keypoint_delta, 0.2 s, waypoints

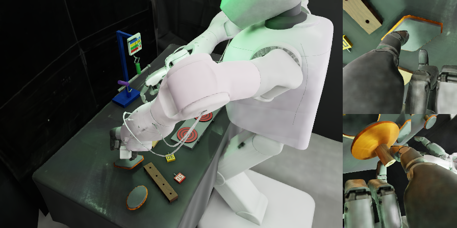R -96 718 837, -17 81 -56, 95 -1 -30, 17, tips -42 -83 196, -40 -108 195, -24 -79 95, -4 -82 90, 15 -87 80. L -180 786 623, -18 97 -18, -70 0 71, 32, tips -47 76 196, -45 117 196, -25 78 98, -4 80 93, 15 85 83. Camera 870, -1 68 73, 100 2 0

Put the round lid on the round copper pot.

R501504500515499494483499505i500500500 L500500500497501503503501497t500500500i500499500m500500500r500500500
